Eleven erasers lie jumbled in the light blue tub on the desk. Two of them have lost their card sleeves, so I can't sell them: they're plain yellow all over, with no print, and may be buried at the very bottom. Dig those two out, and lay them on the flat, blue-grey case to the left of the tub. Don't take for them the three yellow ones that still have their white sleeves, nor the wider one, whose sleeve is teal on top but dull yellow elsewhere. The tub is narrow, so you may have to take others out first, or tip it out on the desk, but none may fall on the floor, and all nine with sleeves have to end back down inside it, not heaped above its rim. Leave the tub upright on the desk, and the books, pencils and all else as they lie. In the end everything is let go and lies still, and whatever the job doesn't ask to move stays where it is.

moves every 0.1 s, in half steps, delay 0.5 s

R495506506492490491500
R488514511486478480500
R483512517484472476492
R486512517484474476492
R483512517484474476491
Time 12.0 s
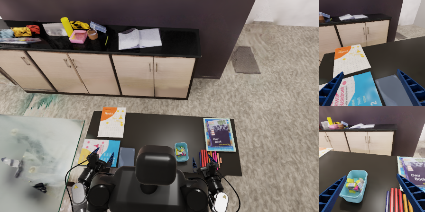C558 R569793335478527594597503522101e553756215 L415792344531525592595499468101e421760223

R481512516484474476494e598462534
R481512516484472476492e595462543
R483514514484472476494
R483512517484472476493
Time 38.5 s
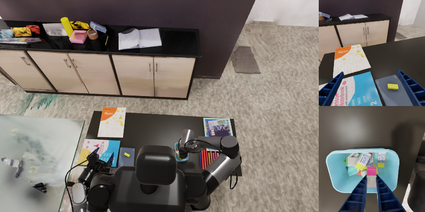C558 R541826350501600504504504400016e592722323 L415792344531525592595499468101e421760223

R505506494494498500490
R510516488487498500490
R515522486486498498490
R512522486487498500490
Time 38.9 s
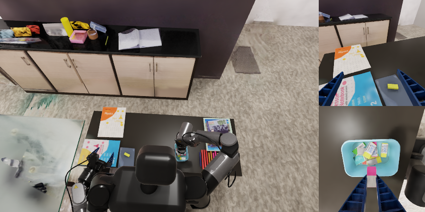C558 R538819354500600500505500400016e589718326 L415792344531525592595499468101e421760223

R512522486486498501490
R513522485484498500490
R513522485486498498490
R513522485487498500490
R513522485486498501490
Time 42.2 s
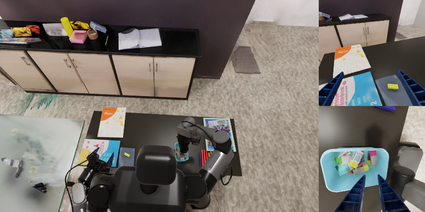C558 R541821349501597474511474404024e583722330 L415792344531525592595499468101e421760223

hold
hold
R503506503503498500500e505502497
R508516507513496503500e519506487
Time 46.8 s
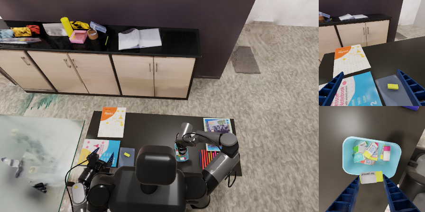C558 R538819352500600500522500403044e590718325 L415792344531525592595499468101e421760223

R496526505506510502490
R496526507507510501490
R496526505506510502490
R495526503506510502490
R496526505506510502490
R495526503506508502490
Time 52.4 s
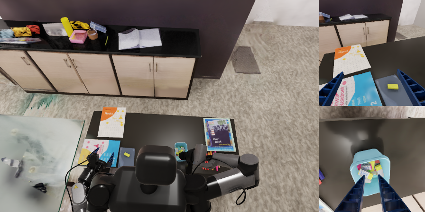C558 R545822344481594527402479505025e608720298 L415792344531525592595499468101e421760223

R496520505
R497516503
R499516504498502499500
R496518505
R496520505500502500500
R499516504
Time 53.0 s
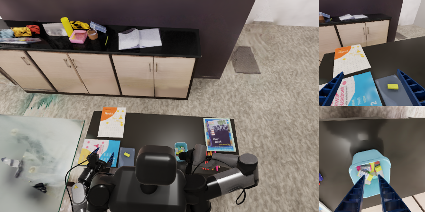C558 R545824345481594527402479505025e608722299 L415792344531525592595499468101e421760223

R497516503
R498518506
R496520505500502500500
R497516503
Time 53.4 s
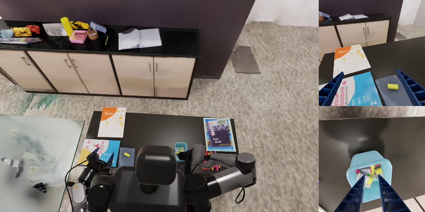C558 R544827345481595527402479505025e607724301 L415792344531525592595499468101e421760223

R497518503
R499520504
R498518506
R497516503
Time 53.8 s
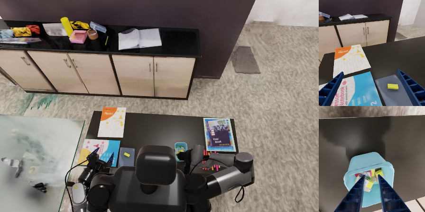C558 R544830346481594527402479506025e606727302 L415792344531525592595499468101e421760223

R499514504
R497514503
R499512504
R497512503
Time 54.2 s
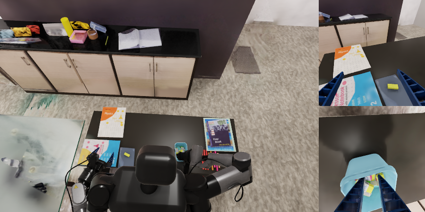C558 R543834347482594527402479507025e605730303 L415792344531525592595499468101e421760223

R499512504
R497510503
R500508503
R500508503
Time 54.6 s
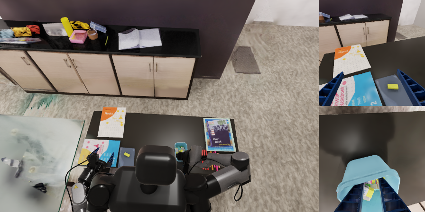C558 R542836348482594527402479507025e605732304 L415792344531525592595499468101e421760223

R500508503
R499508502
R499508504
R499508504
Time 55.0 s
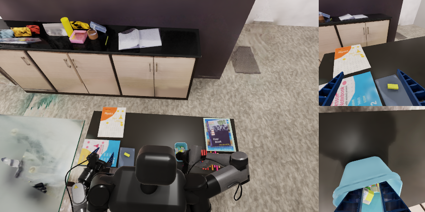C558 R542838348482594527402479507025e604734305 L415792344531525592595499468101e421760223

R499508504
R499508502
R500510503
R500508503
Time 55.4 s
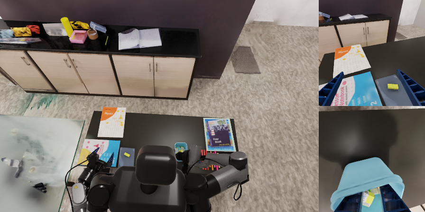C558 R542840349482594527402479507025e604735305 L415792344531525592595499468101e421760223

R502508501
R500500500
hold
hold
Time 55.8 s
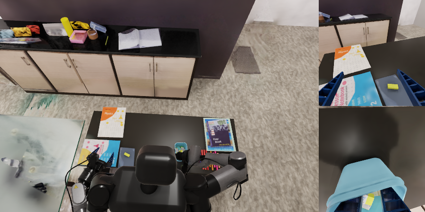C558 R541841350481594527402479506025e603736306 L415792344531525592595499468101e421760223

hold
hold
hold
R501498498
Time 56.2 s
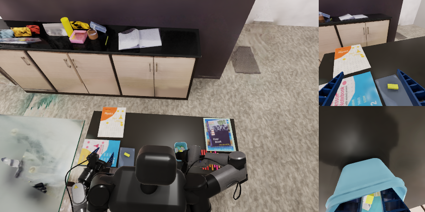C558 R541841350481594528402479507025e603736306 L415792344531525592595499468101e421760223

R501498496
R502498494
R501498496
R500500497
R498504499
R500506500
R502506501
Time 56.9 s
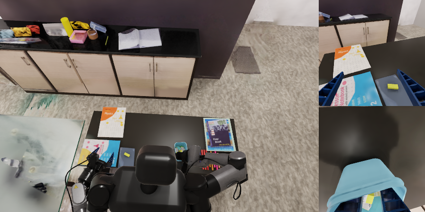C558 R541841349482595527402479507025e603736306 L415792344531525592595499468101e421760223

R500506503
R500506503
R499504504
R500502506
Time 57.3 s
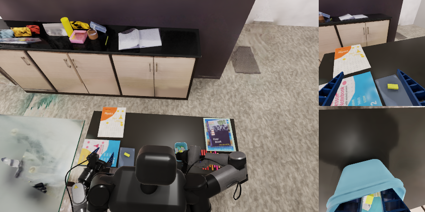C558 R541841349482594527402479507025e603736306 L415792344531525592595499468101e421760223

R500500506
hold
hold
hold
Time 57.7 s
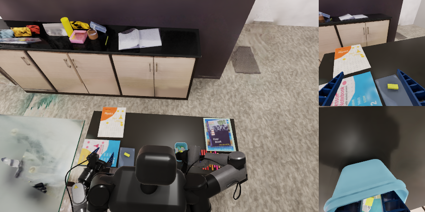C558 R541842350482595527402479507024e603736306 L415792344531525592595499468101e421760223

R500500503502500501483
R502502501502500501483
R500500500500500500489
R500500500500500500490
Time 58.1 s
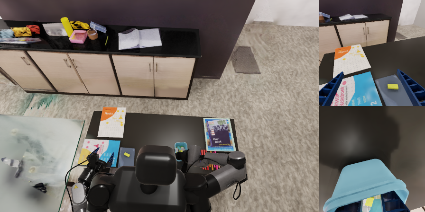C558 R541842350482595527402479507024e603736306 L415792344531525592595499468101e421760223

R502500501500500500490
R500492497
R501486493
R498478490
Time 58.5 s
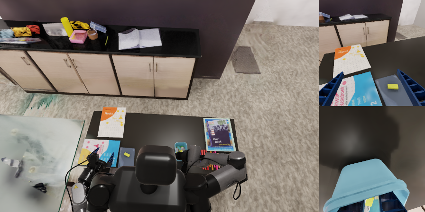C558 R541842350481594527403479506018e603736306 L415792344531525592595499468101e421760223

R495474493
R494468495
R494462495
R494448498
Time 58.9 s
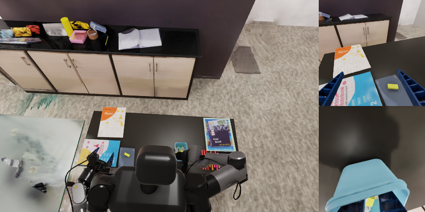C558 R542841349482594527402479507018e603735306 L415792344531525592595499468101e421760223

R495436503
R496426523494500495490
R497422537485500490490
R492416559483500486490
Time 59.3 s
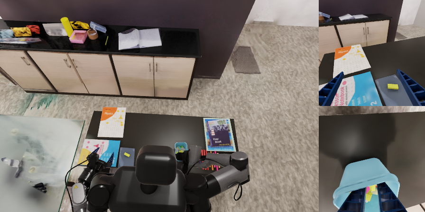C558 R542836347482595527402479507018e604732305 L415792344531525592595499468101e421760223

R493418566482502484490
R488448548491500492490
R492478525
R496498502
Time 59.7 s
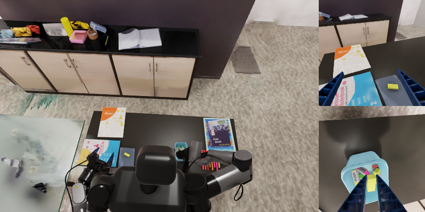C558 R542823348486597519402484509018e604724307 L415792344531525592595499468101e421760223

hold
hold
hold
hold
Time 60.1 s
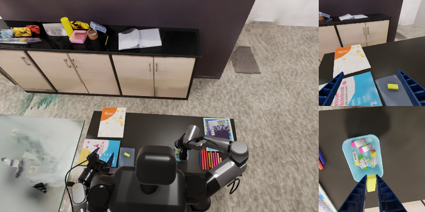C558 R541813356493599511401492511018e599720315 L415792344531525592595499468101e421760223

R493502502502498501490e497502503
R472512505502496504490e488514514
R444526507502492507490e475528529
R415540506501488508490e461544543
R390548502500486513490e446556551
R365554494500484516490e433564550
R348556483500484518490e420572547
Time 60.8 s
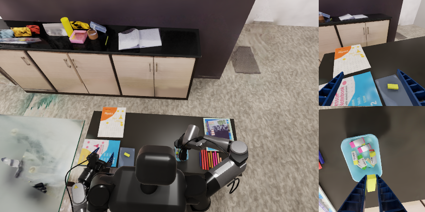C558 R540813357492599511401491510018e598721317 L415792344531525592595499468101e421760223

R330552467499482520490e409576541
R324546453499480520490e400574533
R320536440499480523490e397570522
R329528429499482523490e399564510
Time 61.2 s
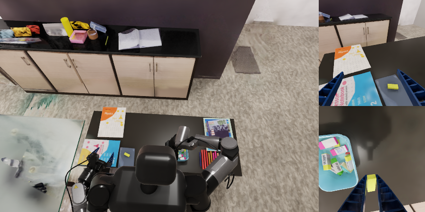C558 R521821359484598512401484501018e589730325 L415792344531525592595499468101e421760223

R341518424497484521490e404558501
R357508424497486519490e412548495
R382500432497488516490e426538491
R412496445497490513490e445526490
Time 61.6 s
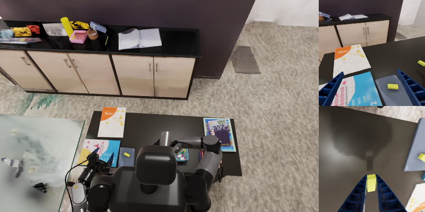C558 R481831351467594509406468487018e568745333 L415792344531525592595499468101e421760223

R449498467498496509490e470514492
R482500487e490506496
R497502497
hold
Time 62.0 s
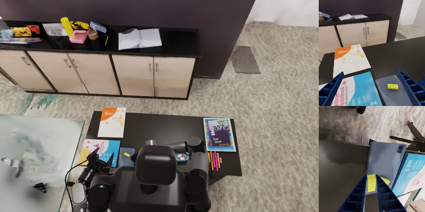C558 R452833336453588503413455478018e551755333 L415792344531525592595499468101e421760223

hold
hold
hold
R500512500
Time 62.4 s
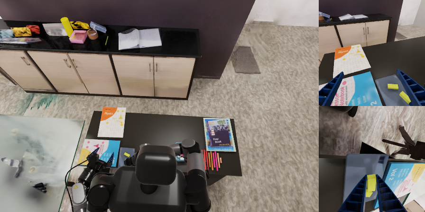C558 R446833332450587502415452477018e546758332 L415792344531525592595499468101e421760223

R500524500
R501520498
R501512498
R498512499
R501510498500500500514
R501504498500500500512
R500500500500500500508
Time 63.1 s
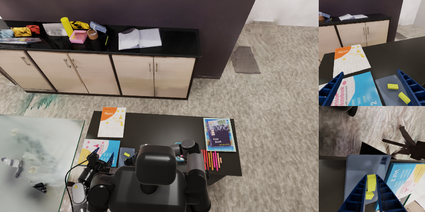C558 R445836332450587502416452477018e545759331 L415792344531525592595499468101e421760223

hold
hold
hold
R508488499
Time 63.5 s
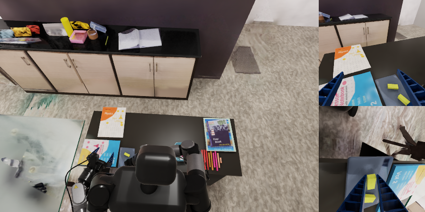C558 R445837332450587502416452477028e545760331 L415792344531525592595499468101e421760223

R514476499
R520452504500500500536
R526434507500500500536
R528424511502500501540
R528422511502500501540
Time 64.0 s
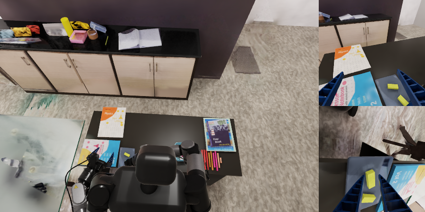C558 R446837332450587502416452477028e546759331 L415792344531525592595499468101e421760223

R515452507502500501530
R503482505503500500514
hold
hold
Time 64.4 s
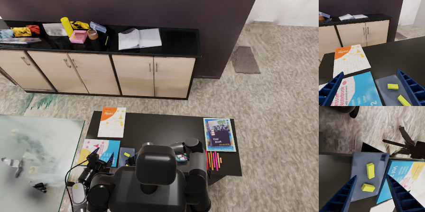C558 R451827332450587501415452477065e550755333 L415792344531525592595499468101e421760223

hold
hold
hold
hold
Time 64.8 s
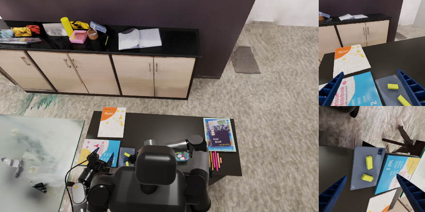C558 R453820334450587502415452477100e554750335 L415792344531525592595499468101e421760223

hold
hold
hold
hold
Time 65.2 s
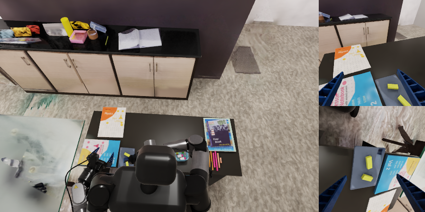C558 R453820334450587502415452477100e554750335 L415792344531525592595499468101e421760223

hold
hold
hold
hold
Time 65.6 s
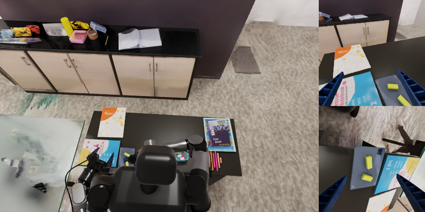C558 R453820334450587502415452477100e554750335 L415792344531525592595499468101e421760223

done
